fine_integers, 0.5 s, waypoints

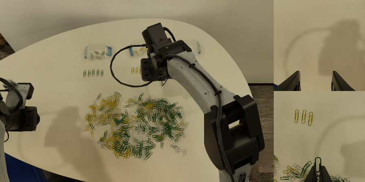R 437 -17 93, 31 20 -93, 13 -98 -17, 7. L 265 349 129, 33 -1 -94, 0 -100 0, 40. Camera 3 -5 853, 44 4 -90, 2 -100 -4
43695,-1671,9294,-29063,-1420,-4812,679,26503,34858,12935,30925,-37,5242,3959

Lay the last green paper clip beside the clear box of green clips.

48277,13117,7134,-27686,-1138,-6110,572,26525,34872,12931,30929,-21,5244,3990
